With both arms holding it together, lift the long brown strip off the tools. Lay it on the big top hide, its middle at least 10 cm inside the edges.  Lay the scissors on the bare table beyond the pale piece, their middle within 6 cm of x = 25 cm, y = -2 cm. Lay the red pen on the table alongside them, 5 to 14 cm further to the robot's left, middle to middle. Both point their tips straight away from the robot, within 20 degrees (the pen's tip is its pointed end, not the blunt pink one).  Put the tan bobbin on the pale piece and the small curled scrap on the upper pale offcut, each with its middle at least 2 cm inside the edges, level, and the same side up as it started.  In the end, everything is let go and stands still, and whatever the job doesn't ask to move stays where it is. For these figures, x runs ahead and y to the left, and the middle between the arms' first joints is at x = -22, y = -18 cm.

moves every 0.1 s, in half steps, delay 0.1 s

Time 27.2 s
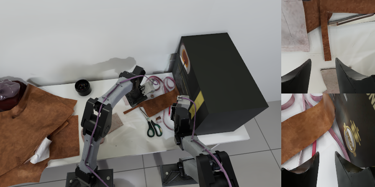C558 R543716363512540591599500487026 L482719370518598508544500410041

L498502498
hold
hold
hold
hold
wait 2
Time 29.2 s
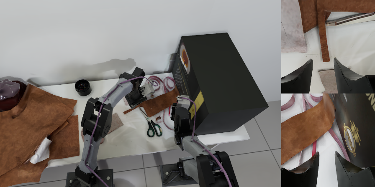C558 R543716363512540591599500487026 L481723369517598507546498411036

L499566492495492503500
L499566494497494504500
L499562494495496505500
L497556491493496505500
L499546494495498505500
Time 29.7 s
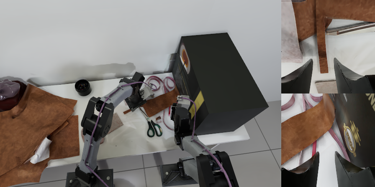C558 R543716363512540591599500487026 L481730368518598509549499413036

L497540493493498507500
L497536493493498507484
L499534494493498505484
L499530496495498505491
L499530496495498505500
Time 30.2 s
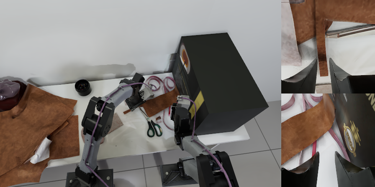C558 R543716363512540591599500487026 L481732368517598508549498413020

L499526496495498505500
L498520498
L498520498497500504480
L498518498497500504480
L498520498497500504488
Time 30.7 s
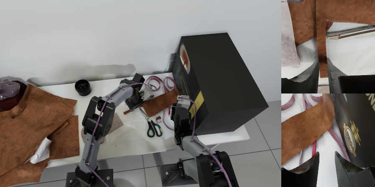C558 R543716363512540591599500487026 L481732368517598508550498414013

L496518499497502504488
L496518499497502504488
L498518500
L498518500
L498518500
L498518500
L498518500
L496518499
L498518500
L498518500
L500494500500502502490
L502466502504502501490
L493466503
L486464508
L475472506504506499490
L463478502504512501490
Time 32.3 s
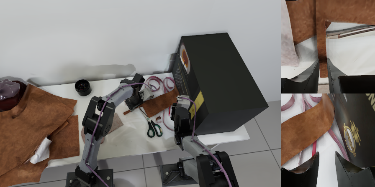C558 R543716363512540591599500487026 L480732367516598506550497413013

L454488498502516502490
L454496494502518502490
L466498494502520500490
L477500494500522500490
L485502495500522502490
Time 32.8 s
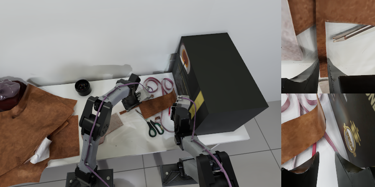C558 R543716363512540591599500487026 L475732367516599505542498409013

L489504496500520502490
L489504496500516502490
L489504496500514502490
L488506498500510502490
L488504498500508502490
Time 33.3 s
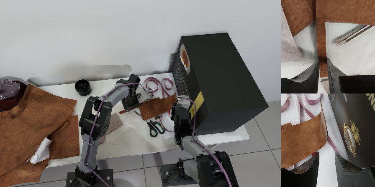C558 R543716363512540591599500487026 L475732367516599504536498407013

L488504498500508502490
L489504496500506502490
L489506496500506502490
L490504496
L489504496
L488504498
R501506504500494500500 L489506496
R505510509500488500500 L489504496
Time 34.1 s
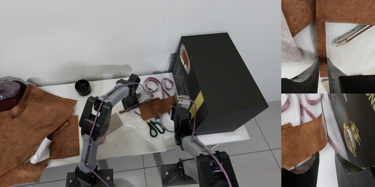C558 R543716364512540591599500487026 L475732367516599504535498406013

R506516523500484498500 L489504496
R505526531494482497500 L489506496
R499524540492484497500 L489504496
R497506554499488496500 L489504496
R494486556505492497500 L489504496
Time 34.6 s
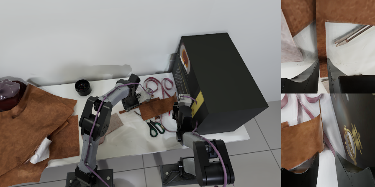C558 R544720369506542591600502493026 L475732367516599504535498406013

R499488542505494497500 L490504496
R501492527503496496487 L490504496
R503492521503498496487 L490504496
R503490517503498496492 L489504496
R504492515 L489504496
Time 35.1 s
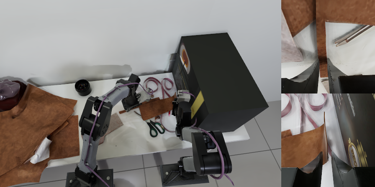C558 R544720373504541591600502495014 L475732367516599504535498406013

R504492515 L490504496
R504492515 L489504496
R504494511503498496487 L489504496
R503498507502500498487 L490504496
L489506496
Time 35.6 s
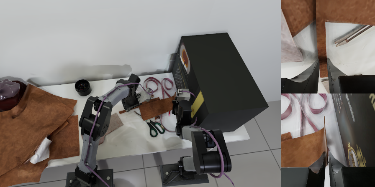C558 R544719374503540591600502496003 L475732367516599504535498406013

L490504496
L490504496
L490504496
L490504496
L490504496
L491504494
L490504496
L491504494
L491504494
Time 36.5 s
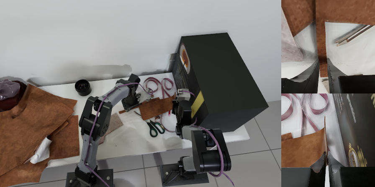C558 R544719374503540592600502496003 L475732367516599504535498406013

L491504494
R504498501 L491504494
R504498501 L491504494
R504498501 L491504494
R504498501 L490504496
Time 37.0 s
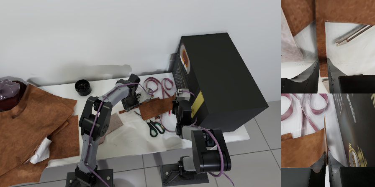C558 R544719374503540592600502496003 L475732367516599504535498406013

R504498501 L490504496
R504498501 L490504496
R504498501 L490504496
R504498501 L492504497
L490504496
R504498501 L490504496
L491504494
L490504496
L491504494
L490504496
R502486500504500499499 L497474504505504497490
R500474502508500499499 L504442513513504494490
R500456502510500500499 L504426513515504495490
R498440502510500500499 L502408513517502493490
R494420501506498499499 L499392508513502494490
R494408499505500497499 L497382506511502494490
R473400503505498497499 L479384506509500493490
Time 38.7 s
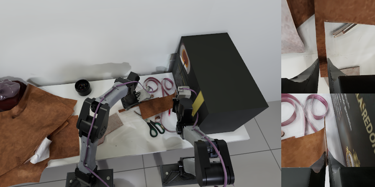C558 R543709373504540591600500496003 L475724366518598504534498406013

R454396506507496497499 L457390503507498493490
R415432510504492499499 L416428492505492497490
R386466511504488501499 L387462485502488498490
R366496509501488504499 L363480472500486500490
R363514507497490508499 L358484467502486500490
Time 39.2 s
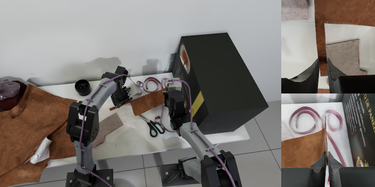C558 R527696375498539592600495504003 L460716364519598504539496408013

R364512509499490508499 L359478470506486501490
R364506509501492508499 L359472472508486501490
R363508509499492508499 L359472472508486501490
R363512507497492508499 L359474470508486501490
R361514506497492508499 L361476470508486503490
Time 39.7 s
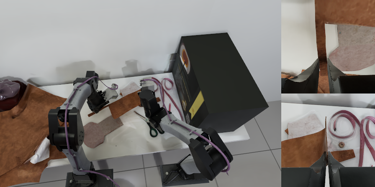C558 R495697376486539591598495517003 L430717357518598504550494414013

R359518506497490508499 L361474468508486503490
R357520504495490507499 L362476466506486503490
R357522504495490507499 L360476466506486503490
R355524503495488507499 L362476466505488505490
R355526503493488507499 L362476474505488505490
